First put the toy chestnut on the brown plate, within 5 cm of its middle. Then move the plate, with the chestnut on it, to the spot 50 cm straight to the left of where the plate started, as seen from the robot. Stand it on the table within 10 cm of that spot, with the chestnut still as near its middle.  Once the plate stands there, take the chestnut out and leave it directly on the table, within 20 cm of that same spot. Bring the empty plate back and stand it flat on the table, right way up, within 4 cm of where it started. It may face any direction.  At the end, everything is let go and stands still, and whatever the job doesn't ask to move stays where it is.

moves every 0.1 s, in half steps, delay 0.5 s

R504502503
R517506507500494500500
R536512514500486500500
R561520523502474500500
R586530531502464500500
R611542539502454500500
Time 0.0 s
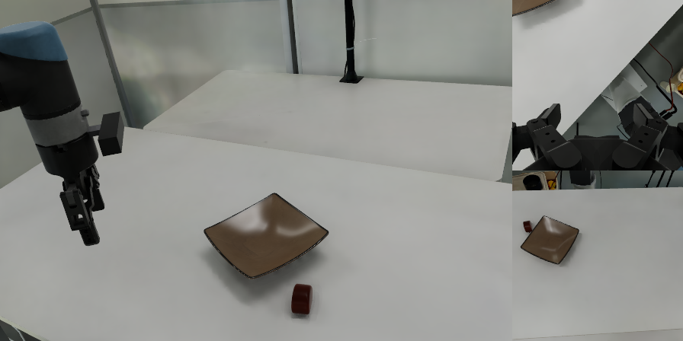C532 R425604393497600497521497402085

R633556544504446501500
R651570547504440501500
R665586547504434501500
R675600545504428501500
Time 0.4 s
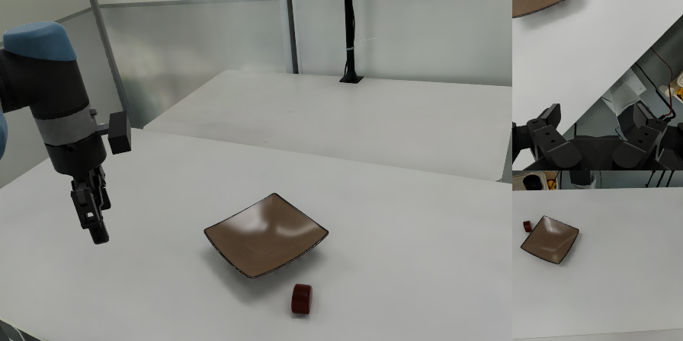C532 R430606395497600497527498404085

R680616541504424501500
R680628537502422500500
R677638531502422500500
R670646526502424498500
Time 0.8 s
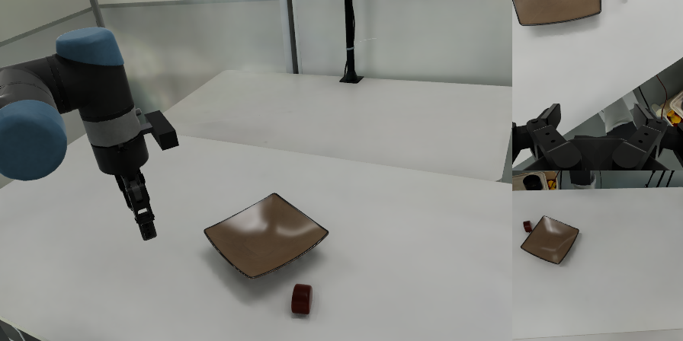C532 R449614402498600498552499414085

R661650518502426498500
R648650512502430498500
R631646506502434498500
R613636501502442500500
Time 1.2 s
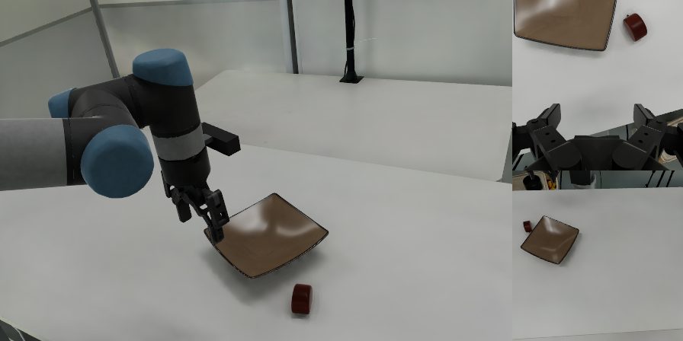C532 R470628406498600499576500435085

R593620498502450500500
R573600497502460500500
R551574498500470500500
R533550497500482500500
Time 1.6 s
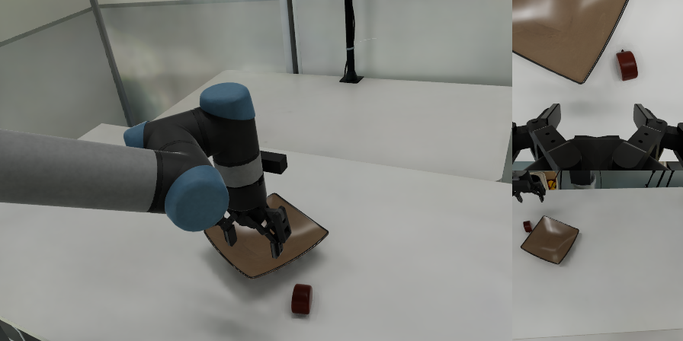C532 R487643408500600499591500458085

R518530499500490500500
R509518497
R504510499
R502506498
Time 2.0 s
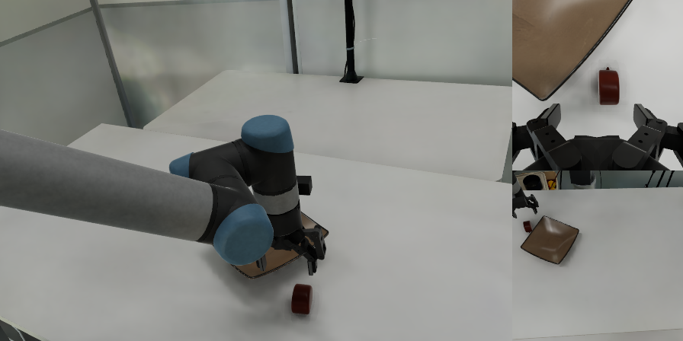C532 R498658408500600500598500478085

R500504498
R500504498
hold
hold
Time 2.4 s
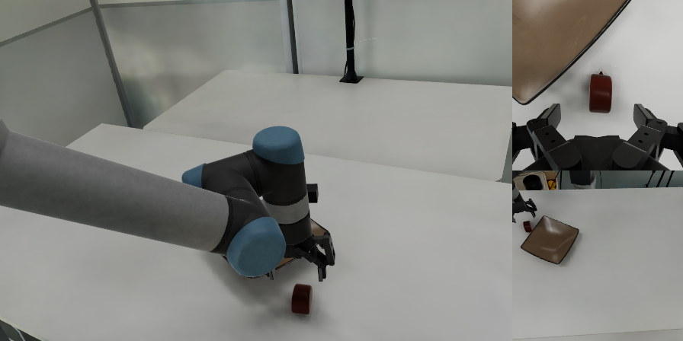C532 R500660408500600500598500481085

hold
hold
hold
R500512500500502500467
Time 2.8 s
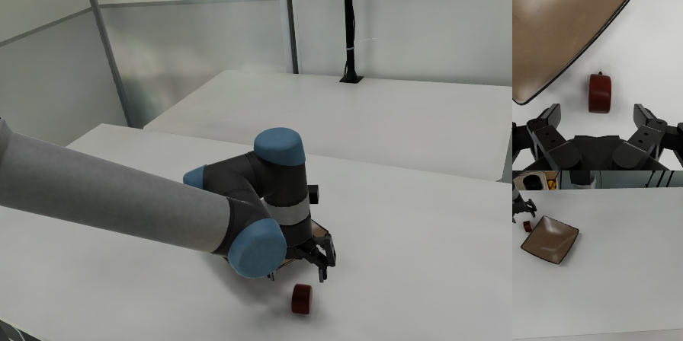C532 R500661408500600500598500481085

R502524500500504500467
R502530500500506500467
R504538501500508500490
R504542501500508500481
R504540501500508500500
R502542500
R500544500
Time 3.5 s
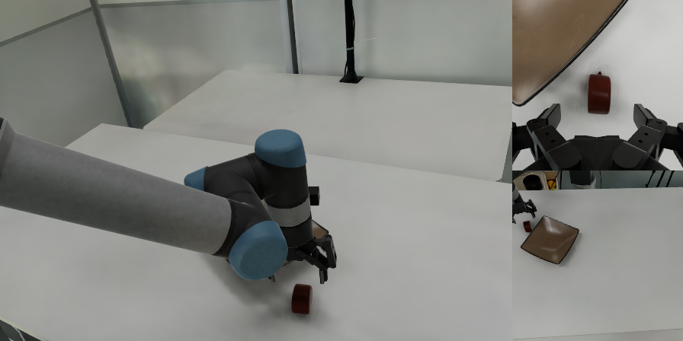C532 R501662408500600500598500480071

R500542500
R498536500
R498532500
R498524500
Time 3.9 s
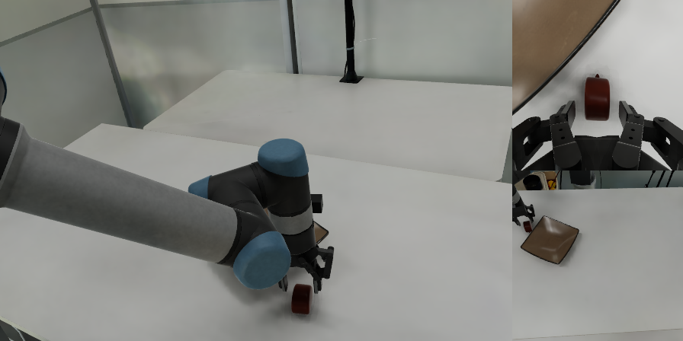C532 R501667408500600500597500477052

R498518500
R498510500500500502460
R498506500500500502460
R496504499500500502460
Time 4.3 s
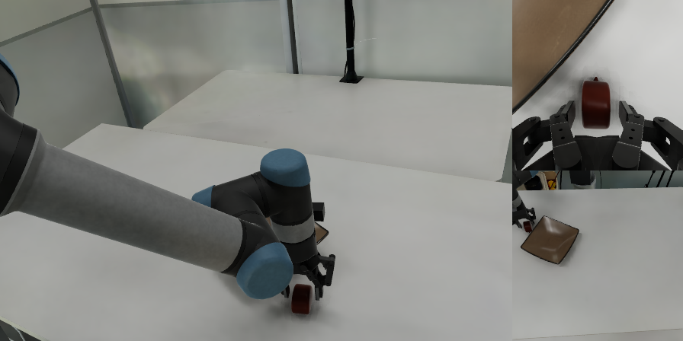C532 R502671408500600500597500476052

hold
R498502500500500500462
R498500500500500500475
R498500500500500500475
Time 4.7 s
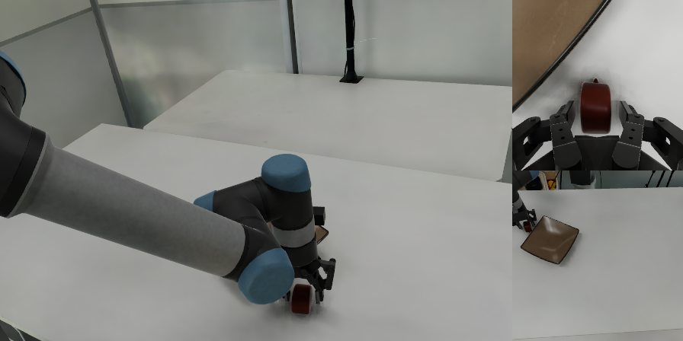C532 R501673408500600500597500476052

R498500500500500500475
hold
hold
hold
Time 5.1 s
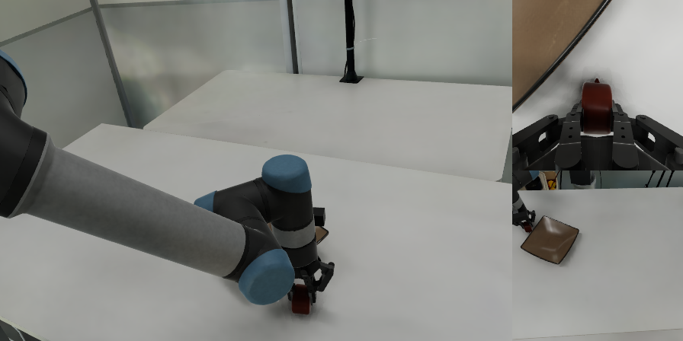C532 R501673408500600500597500476025

hold
R498492500
R498482500
R498464502
R497450504
R490424527500516500490
R482402550500534500490
R473388575500548498490
R466380592500558498490
R473404575500548498490
R480432554500534498490
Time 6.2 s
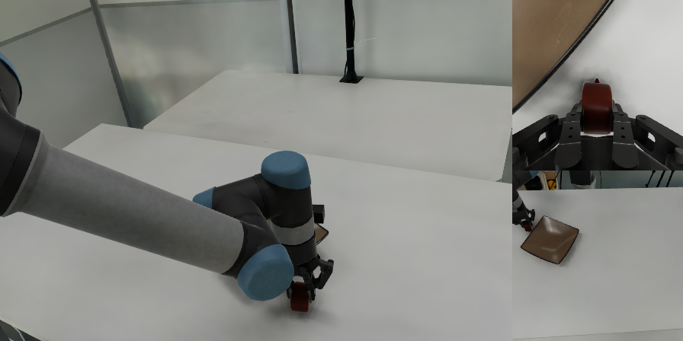C532 R501670409499600500597501476025

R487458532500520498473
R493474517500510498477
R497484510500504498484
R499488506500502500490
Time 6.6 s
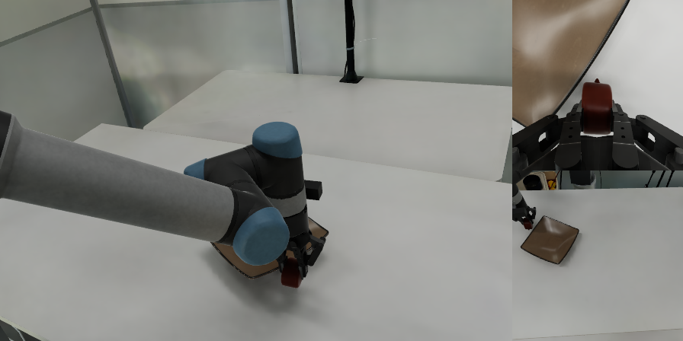C532 R497657418499600500589501455025

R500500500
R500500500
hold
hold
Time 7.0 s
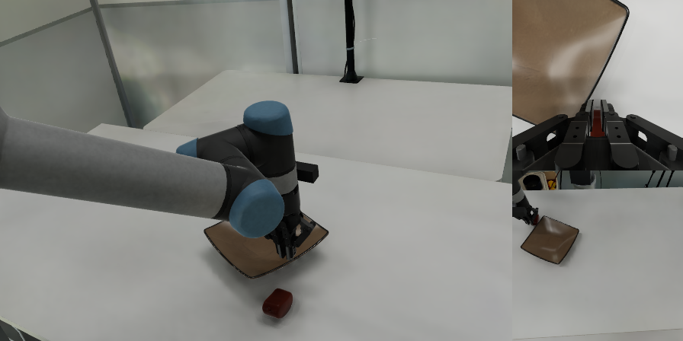C532 R496653421500600500586500450001

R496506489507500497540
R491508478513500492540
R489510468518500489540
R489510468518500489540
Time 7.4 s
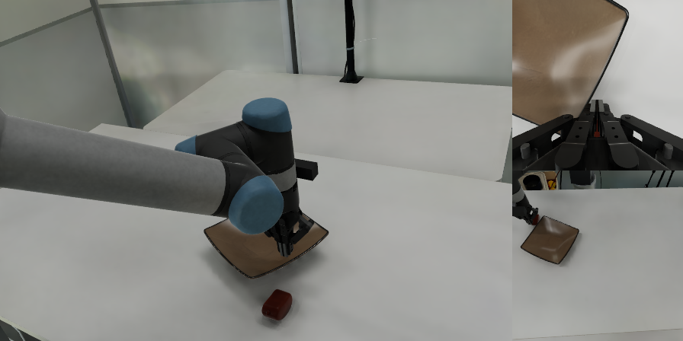C532 R496653421500600500586500449001

R485512465520500487540
R483514463520500487537
R482516461522500487525
R485514465520500489525
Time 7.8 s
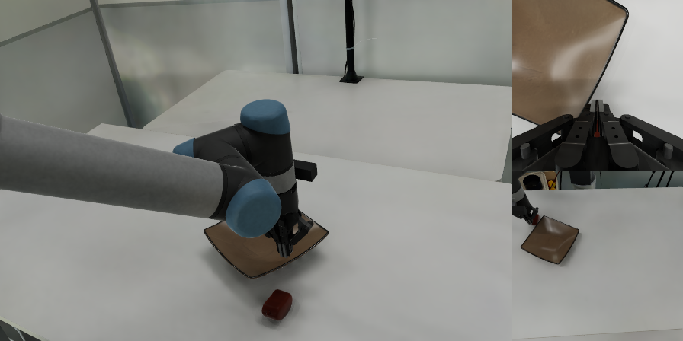C532 R495653420502600504586500449021

R483516463520500487515
R483516463522500487500
R481518463522500487500
R483516465520500487500
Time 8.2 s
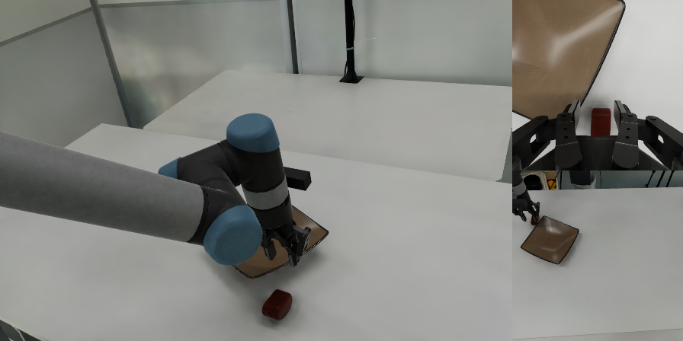C532 R494654416507599512586500449051

R483518467520500489500
R482516469518500489500
R484516471516500490500
R486516474516500490500
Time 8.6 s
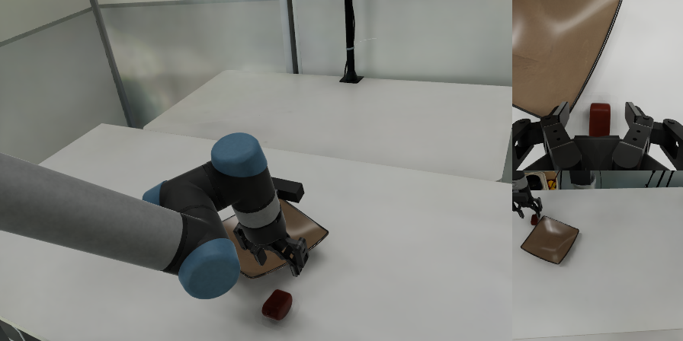C532 R492656412513597521586500448066

R485514476513500492500
R487514478511500492500
R489512482509500493500
R490510484509500495500
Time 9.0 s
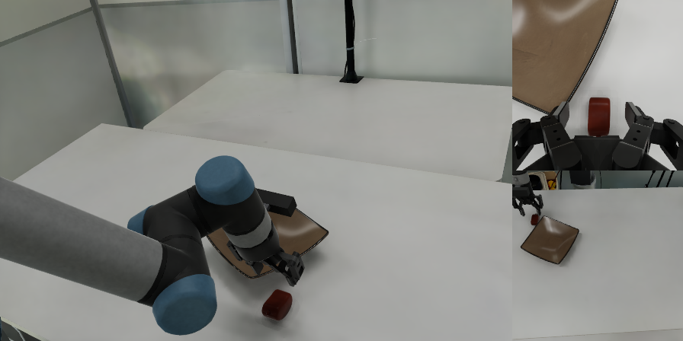C532 R490657408517595528585500448066

R492510487509500495500
R492510487509500495500
R492510487507500495500
R492510487507500495500
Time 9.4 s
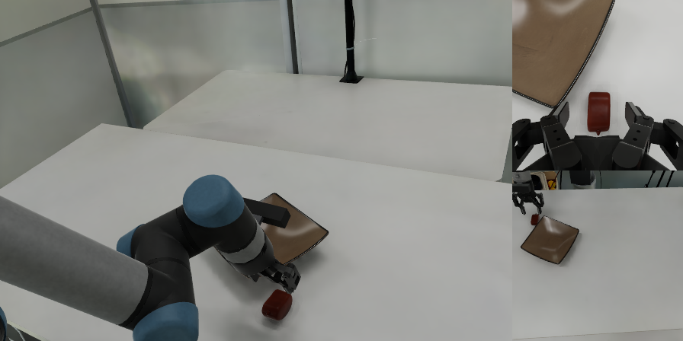C532 R489659406520592533585500448066

R492510487507500497500
R494508489505498497500
R494508489505498497500
R493508491
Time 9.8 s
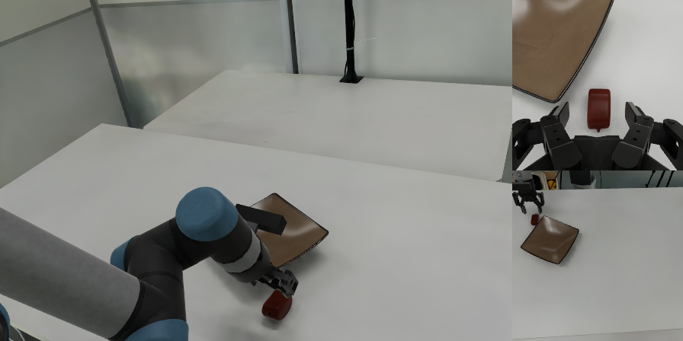C532 R488660405522591536585500448066

R493508491505500497500
R493508491
R493508491
R495508491504500499500
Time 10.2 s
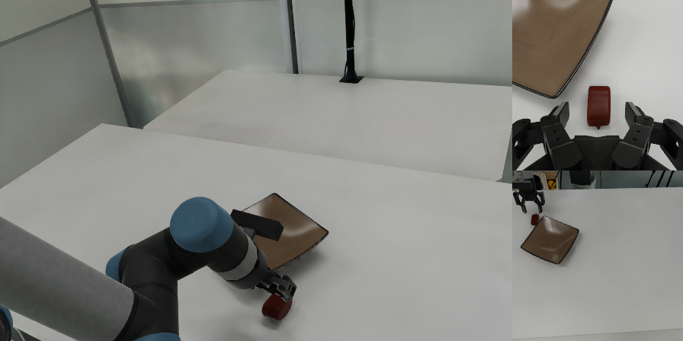C532 R487660403523589539585500448066

R495508491
R495508491505500497500
R493510491
R493510491
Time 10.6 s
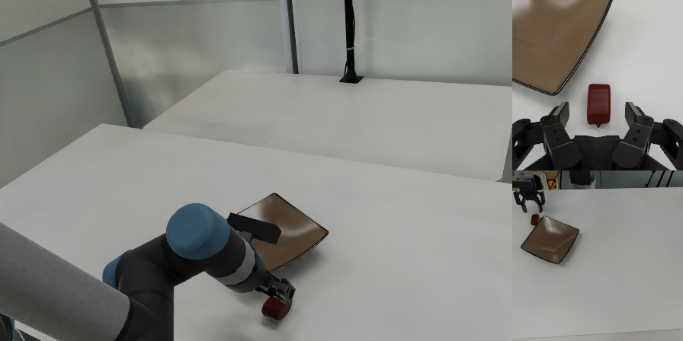C532 R487661403525588540585500448066

R493510493504500499500
R495510495
R497508495
R496508497
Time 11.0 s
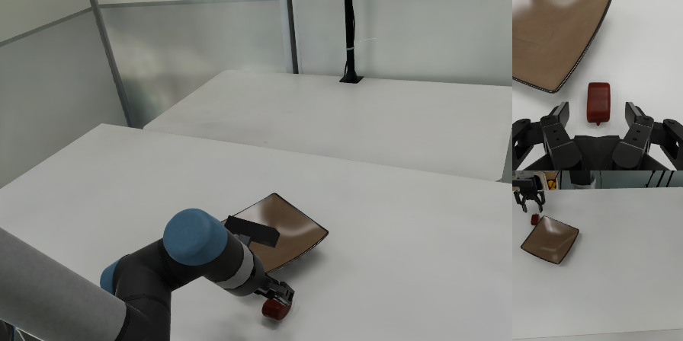C532 R486661402526587541585500447066

R496506497
R496506497
R498504498
hold
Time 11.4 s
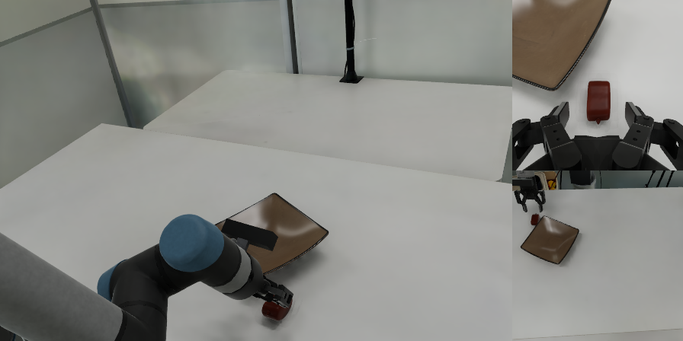C532 R486661401526586543585500447066

hold
hold
hold
hold
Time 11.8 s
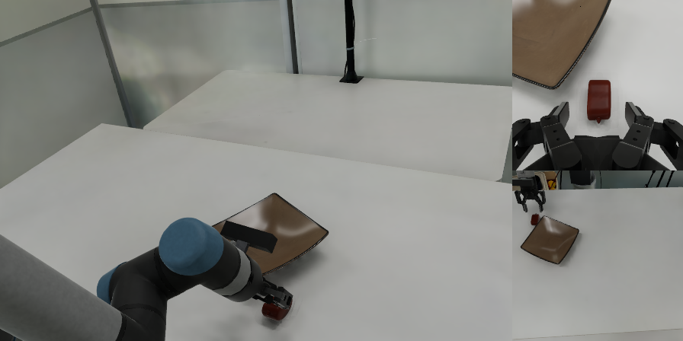C532 R486662401526586543585500447066

R503510505
R507522507500502500500
R511526510
R512532512500506500500
R514536514500506500500
R514534512500506500500
R514536514
R516536517
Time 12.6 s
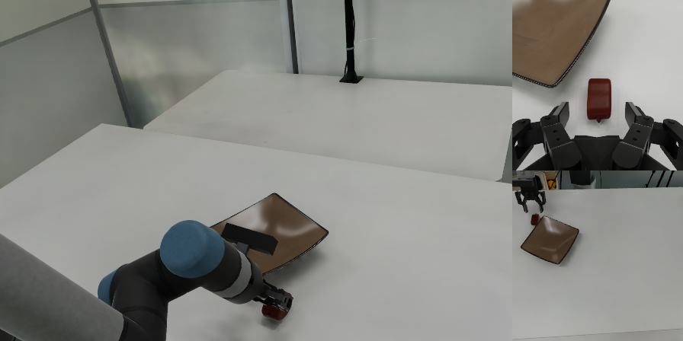C532 R486664401526587543585501447066

R514534516
R512528516
R510524514
R508516511
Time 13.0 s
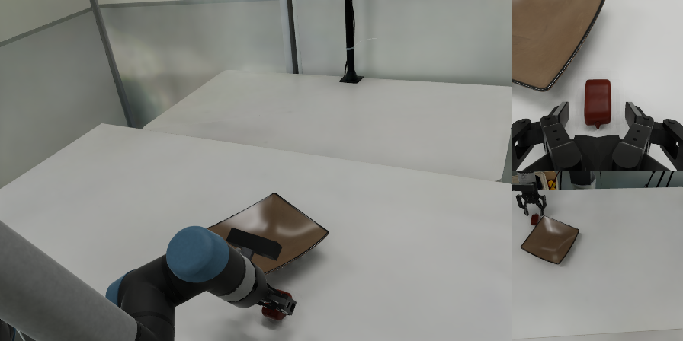C532 R487668403527587542584501445066

R507512509
R505506507498500498460
R503504505498500498460
R502500502500500498460
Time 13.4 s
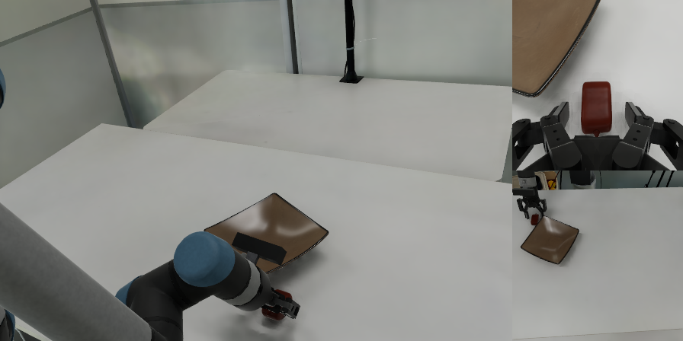C532 R489672405527587542583501445066

hold
R502500502500500500460
R500500500500500500463
R500500500500500500468
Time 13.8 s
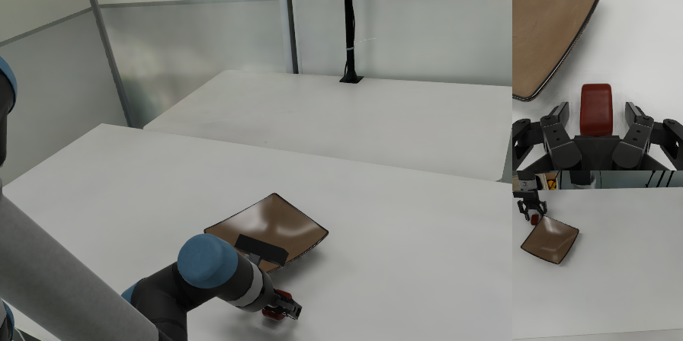C532 R489674405527587542583500445059

R500500500500500500468
R500500500500500500468
hold
hold
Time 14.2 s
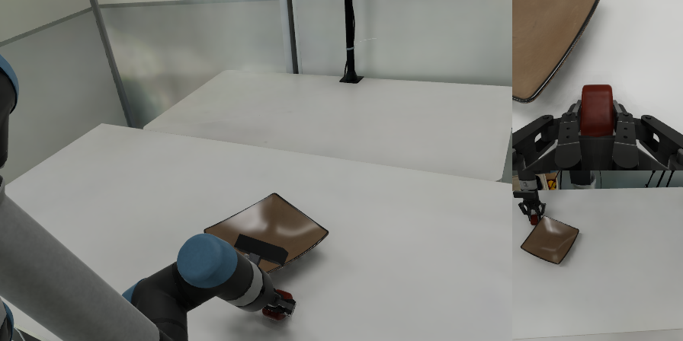C532 R489674405528586542583500445032

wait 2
R497492495
R495484491
R490468486
R487454482
R486422500500518500490
R487396516500534500490
R490374537500548500490
R492362551500558500490
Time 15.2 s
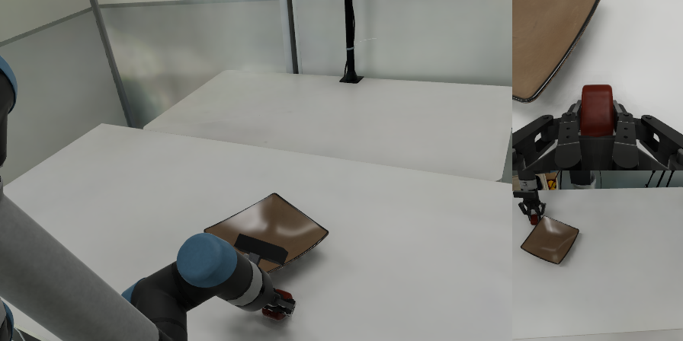C532 R489672405528587542583500445032

R495390544500548500490
R497422532500534498490
R499452518500520498490
R500474510500510498490
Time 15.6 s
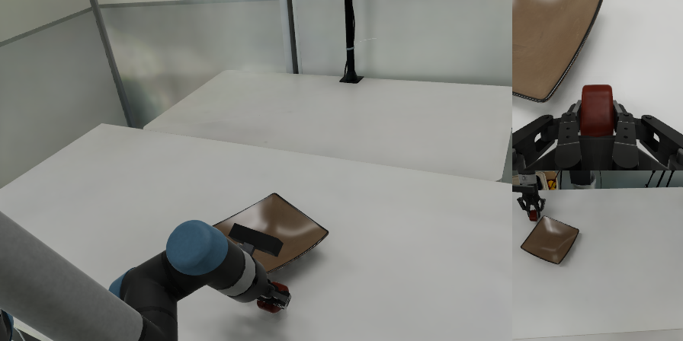C532 R488663405531587539578500438031

R501486504
R500492502
R500494500
hold
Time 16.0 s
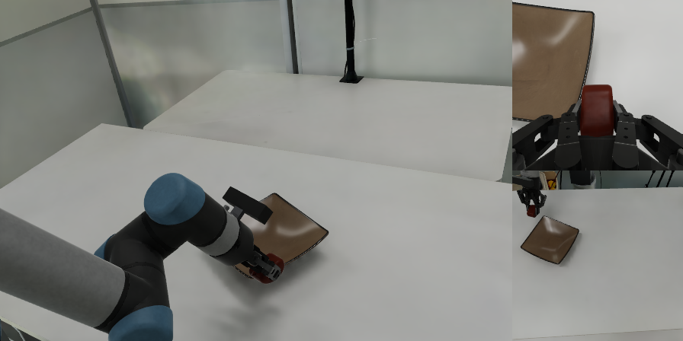C532 R487651410537587533565500424031

hold
hold
hold
hold
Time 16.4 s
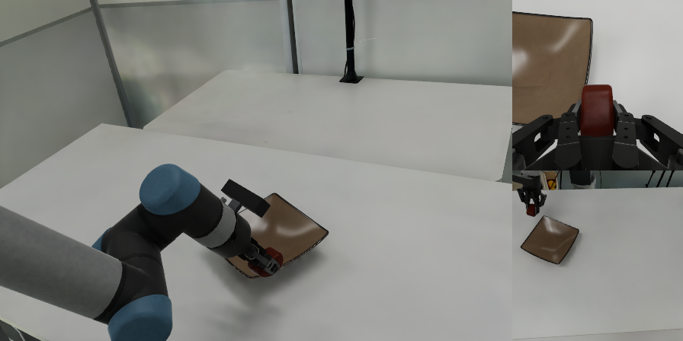C532 R487650411539587532564500423031

R503508519
R509522572500506502490
R511544641499512504490
R503566709500518502490
R488580743500522500490
R484568698500518500490
R478558662500514498490
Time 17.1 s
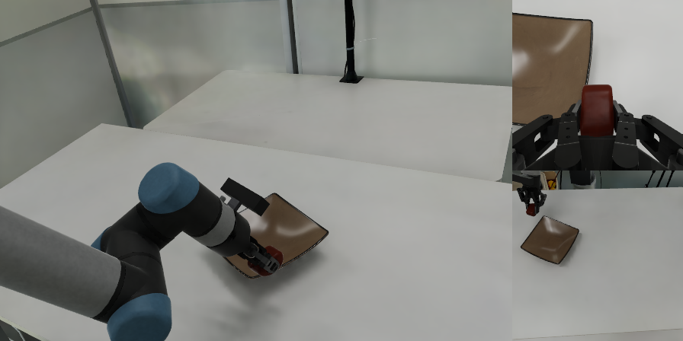C532 R487650412539586532564500423031

R480540604500508498490
R487526563
R491516533
R495510518
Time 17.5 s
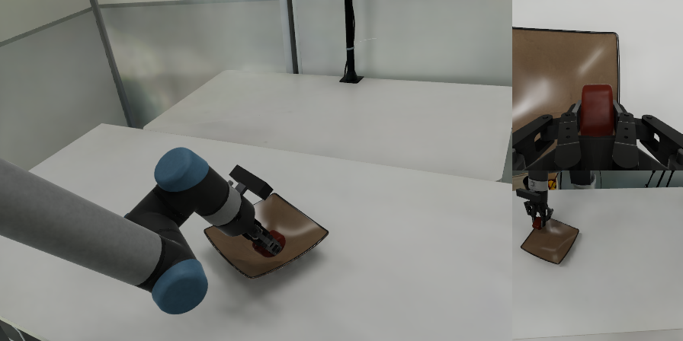C532 R488658438540587528557500418031

R497506508
R499504504
hold
hold
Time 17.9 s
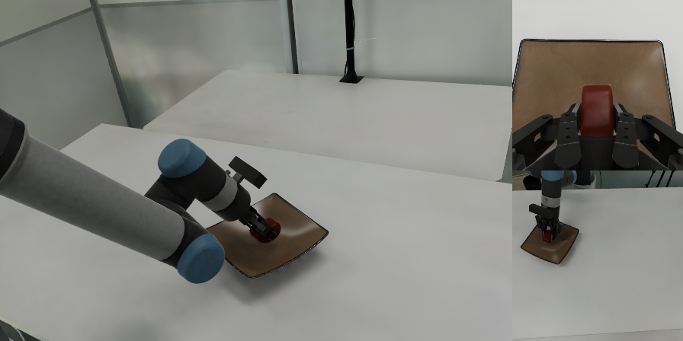C532 R486661448542587528556500417031

hold
hold
hold
R500508498
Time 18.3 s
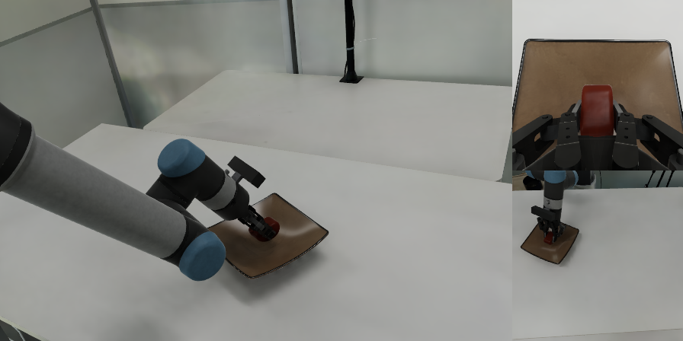C532 R486662449542587527555500417031

R500516498
R500524498
R498530498
R498530498
R498528498
R498522498
R498516500
R498512500500500502527
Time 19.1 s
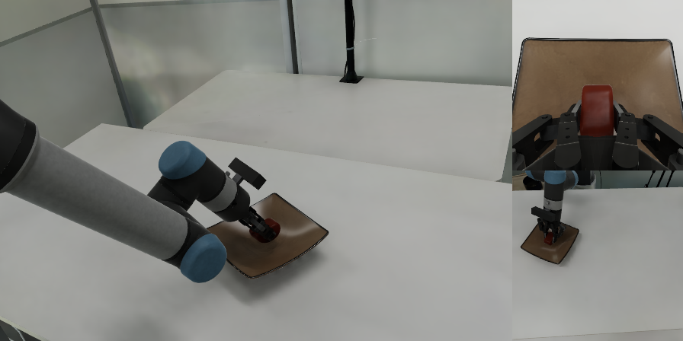C532 R486664449542586527555500417031

R498508500500500502527
R498506500500500502527
R498504498500500500527
R498502498500500500522
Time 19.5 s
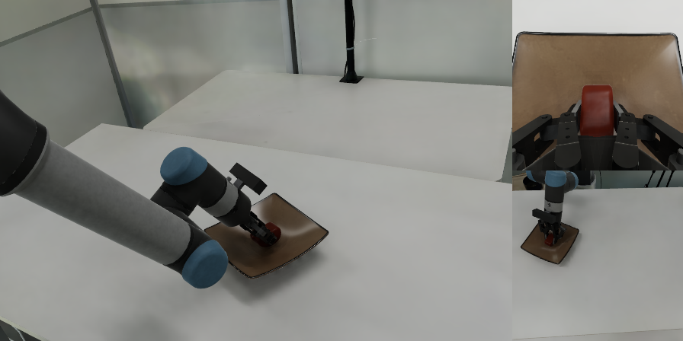C532 R486666449542586527555500417031

R498502498500500500507
hold
hold
hold
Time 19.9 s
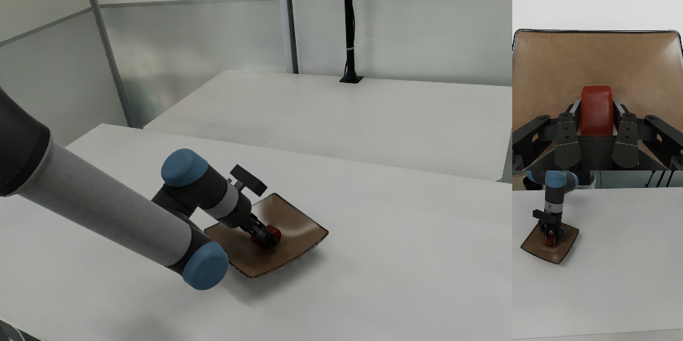C532 R486667449542587527555500417051

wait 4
R502488502
R502476502
R502454498
R505434497
R510430489510496514474
R513432484518494527474
R518440476527490538474
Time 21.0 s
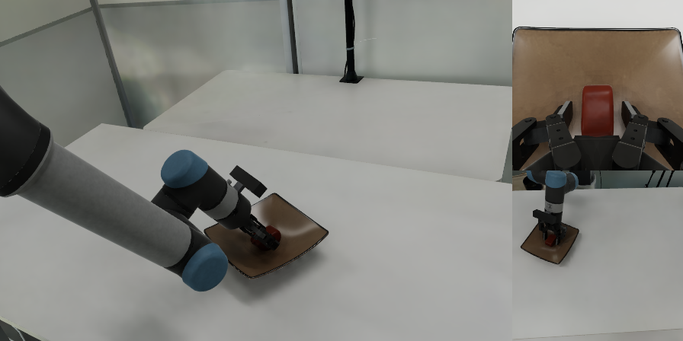C532 R485667448541587527555500417058

R519446470531488547490
R521450467535486550488
R523452465537484552500
R524452463536484554500
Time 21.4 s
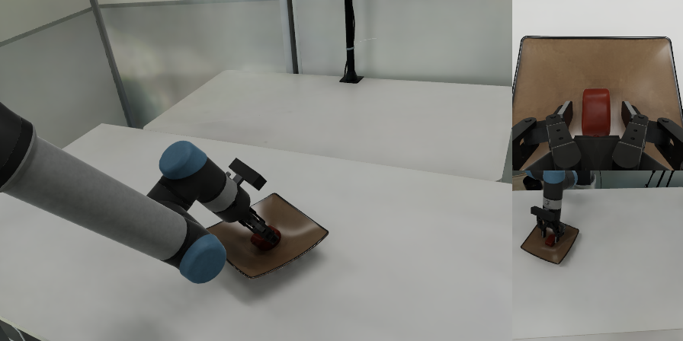C532 R486661448539588529556503417058

R526452463536484554500
R526452461536484554500
R526452461536486554500
R526452461536486554500
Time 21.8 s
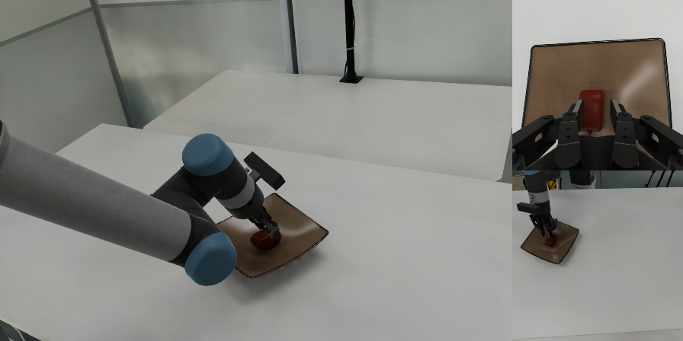C532 R488655443516589544557528423032

R526456461536486554500
R526456459536486554500
R528458460536486554500
R523466469528490543500
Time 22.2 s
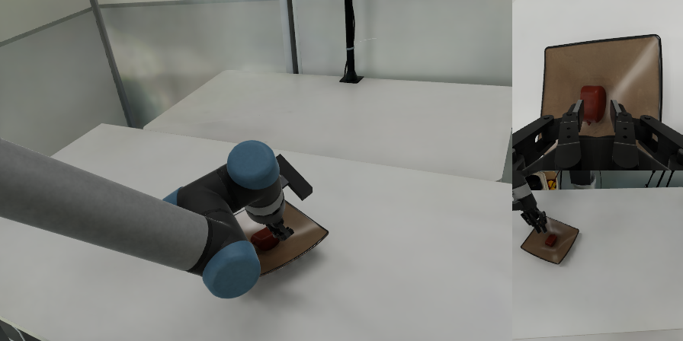C532 R491651439495583555554549431032

R517476480520494529500
R510484489512496516500
R507490495507498507500
R504494499
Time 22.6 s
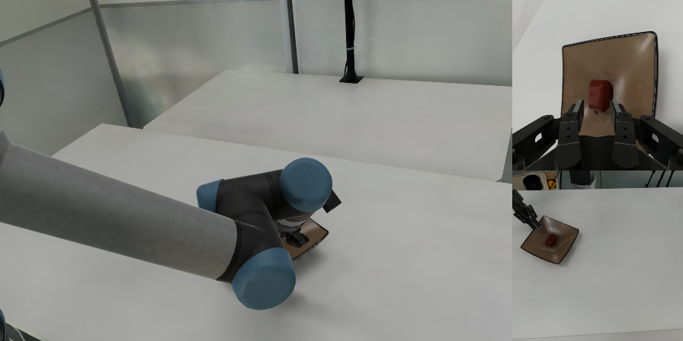C532 R494646434471569566543572445032

R502496498
hold
hold
hold
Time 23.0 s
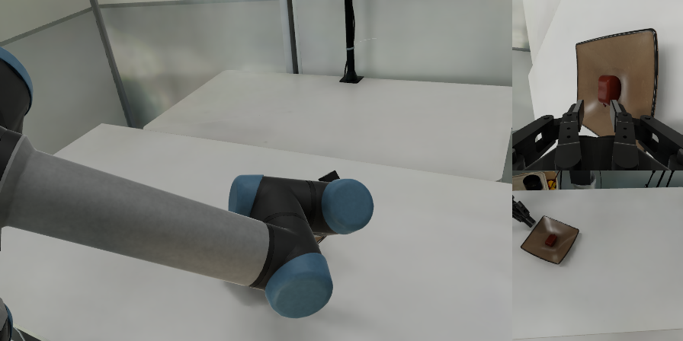C532 R495644432463561570537579450032

hold
hold
R510524487501498506500
R531572458508494517500
